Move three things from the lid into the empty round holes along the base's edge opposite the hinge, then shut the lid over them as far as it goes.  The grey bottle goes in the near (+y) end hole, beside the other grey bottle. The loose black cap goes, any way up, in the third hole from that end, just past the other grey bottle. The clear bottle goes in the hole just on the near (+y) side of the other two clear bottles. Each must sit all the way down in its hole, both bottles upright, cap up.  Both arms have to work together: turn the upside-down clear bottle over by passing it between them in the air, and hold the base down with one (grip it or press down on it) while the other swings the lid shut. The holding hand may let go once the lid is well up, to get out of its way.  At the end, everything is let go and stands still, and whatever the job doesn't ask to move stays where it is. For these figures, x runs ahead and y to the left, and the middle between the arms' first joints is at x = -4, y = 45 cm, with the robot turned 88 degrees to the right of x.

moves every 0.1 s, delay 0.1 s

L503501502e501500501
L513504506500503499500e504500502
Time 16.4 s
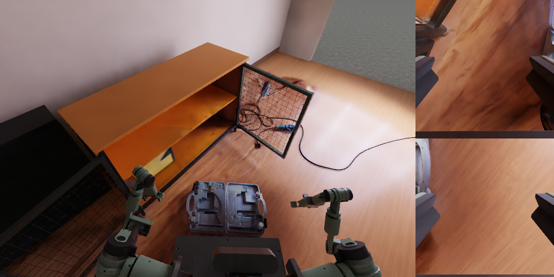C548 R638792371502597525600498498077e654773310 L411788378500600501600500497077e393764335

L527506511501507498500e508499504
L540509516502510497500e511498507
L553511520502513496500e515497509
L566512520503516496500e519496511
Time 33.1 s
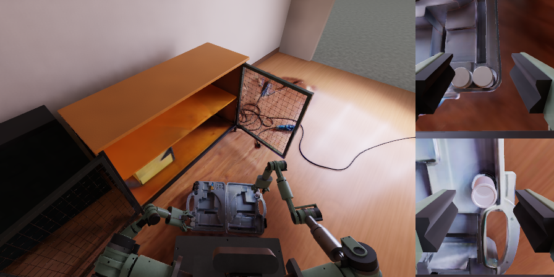C548 R589834414496600499600504494048e615758342 L471821356561579507493513401053e370772294

R499510501500500500506
R500508500
R500509500
R500506500
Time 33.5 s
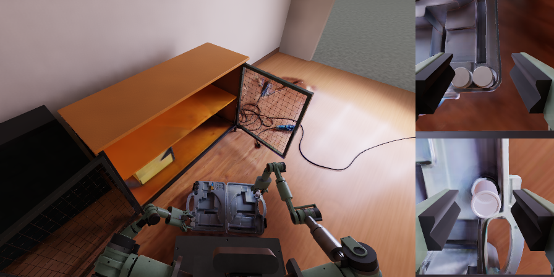C548 R589837414496600499600504494048e615758342 L471821356561579507493513401053e370772294

R500502500500500500463
R500500500500500500463
R500500500500500500473
R500500500500500500491
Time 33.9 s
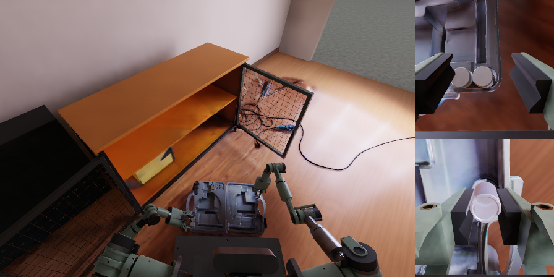C548 R589839415496600499600504494020e615758342 L471821356561579507493513401053e370772294

R500500500500500500492
R499500500500500500492
R500492500
R501485500
R501478500
R501473501
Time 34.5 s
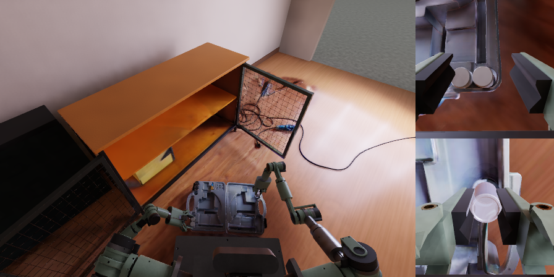C548 R589835414496600498600504495020e615758342 L471821356561579507493513401053e370772294

R501484501
R500496500
hold
hold
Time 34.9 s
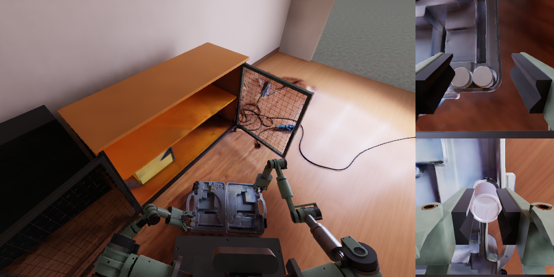C548 R589829415496600499600504495020e615757343 L471821356561579507493513401053e370772294

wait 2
R497490498500500508490
R494480495500500516490
R494478494501500518490
R495478494501500518490
R495478493500501518490
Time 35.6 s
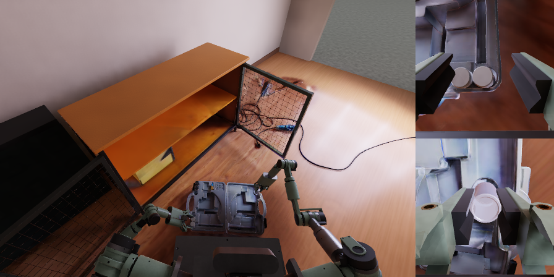C548 R586822413478597500597522495020e620760340 L471821356561579507493513401053e370772294

R494478494500501518490
R494477494501500518490
R494477494501500518490
R494477494501500519490
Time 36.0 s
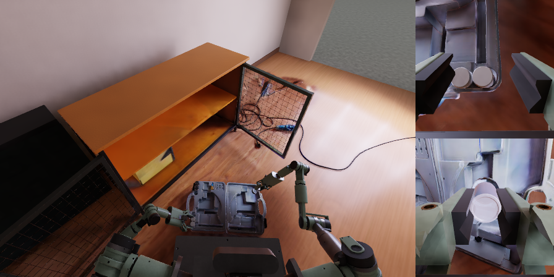C548 R583812410452588501587548495020e626763336 L471821356561579507493513401053e370772294

R494477494501500519490
R494477494500501518490
R494476494500501518490
R494476494501500518490
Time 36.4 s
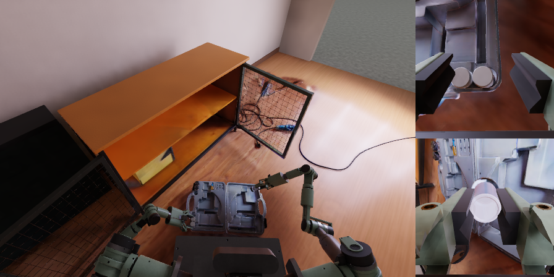C548 R580800408427568504568573496020e629765333 L471821356561579507493513401053e370772294

R494476494501500518490
R494476494501500518490
R494476493501500518490
R495476493500500518490
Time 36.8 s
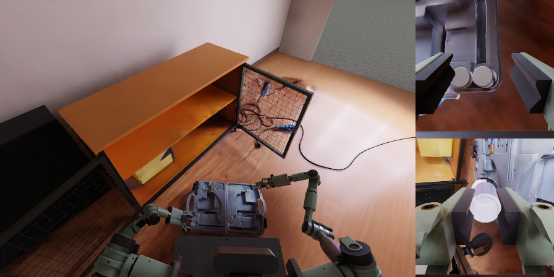C548 R578790405411546505546589498020e630767330 L471821356561579507493513401053e370772294

R495476494500500519490
R494476494501501519490
R494476494501501518490
R494475494501500518490
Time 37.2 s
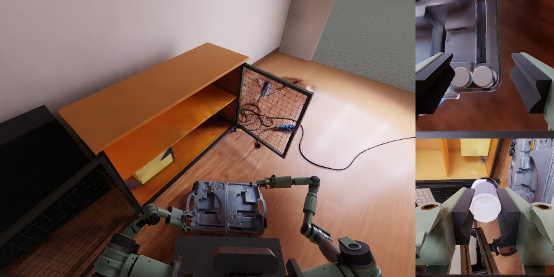C548 R576780403403523506523597499019e628768328 L471821356561579507493513401053e370772294

R494475494501500518490
R497487497500500510490
R499497499
hold
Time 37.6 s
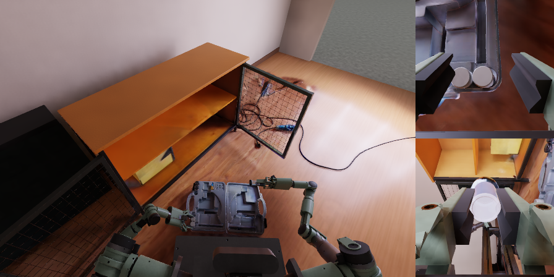C548 R573772401400500505500600501019e625769327 L471821356561579507493513401053e370772294

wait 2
L503500500499499500500e502501502
L511501501496498498500e505502507
L520501503492497494500e509503513
L530500504487495492500e514504518
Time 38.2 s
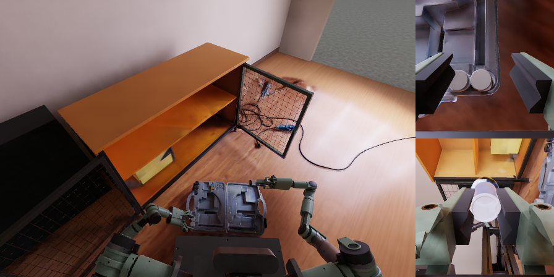C548 R573772400400500505500600500019e625769327 L472822356561579505495511401053e371772295

L539498506483493490500e519504524
L547492509481492488500e522504527
L552487512478491487500e526502531
L556480515476490486500e528500534
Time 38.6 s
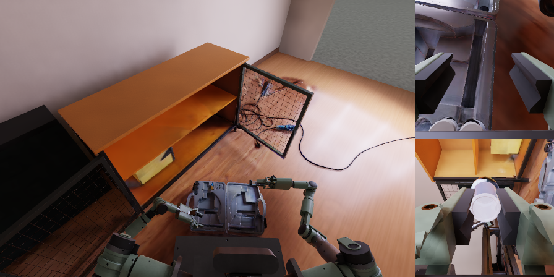C548 R573772400400500505500600500019e625769327 L491820359574567491506481402053e381773306

L558475520474489486500e530498536
L560467524472489485500e533495538
L559461529471488485500e534492538
L557456534471488486500e535489538
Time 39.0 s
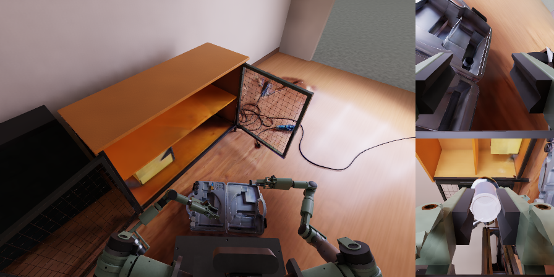C548 R573772400400500505500600501019e625769327 L516809367588544482513440421053e394772321

L552455537471489487500e536486536
L548454540471490488500e536484535
L544454540473490489500e533482532
L538457540475491490500e530482527
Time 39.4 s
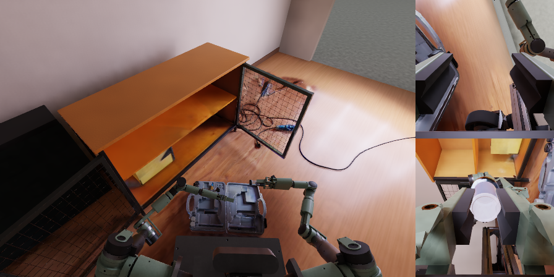C548 R573772400400500505500600501019e625769327 L538790382597519483510410458053e409767335

L532462538478492491500e528482524
L526467533481493493500e523484519
L520472527485495494500e519486515
L514481521489496495500e514489511
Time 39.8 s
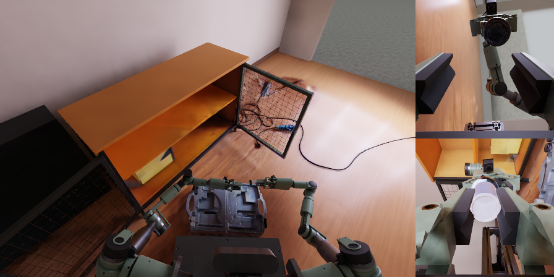C548 R573772400400500505500600501019e625769327 L551775397600503491502400491053e420760344

L508489513494497497500e508494506
L503495504e503498502
hold
hold
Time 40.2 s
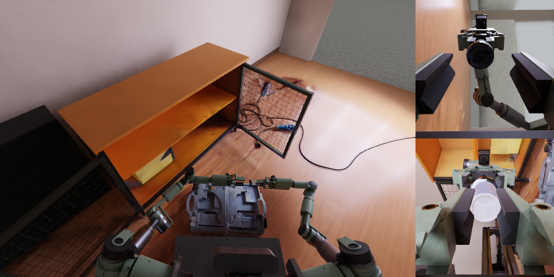C548 R573772400400500505500600501019e625769327 L554771401600499494499400499053e423757347

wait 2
L505501499
L509501498499501501500
L510501498
L508501499
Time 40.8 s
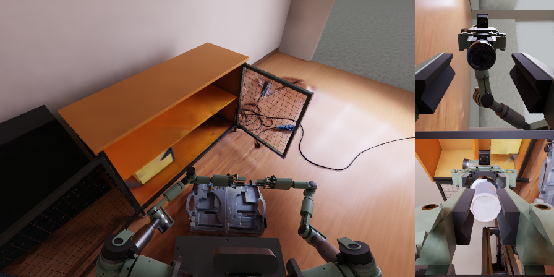C548 R573772400400500505500600501019e625769327 L556771401600499494499400500053e424757347

L508501498
L507500499
L506500499
L506500500
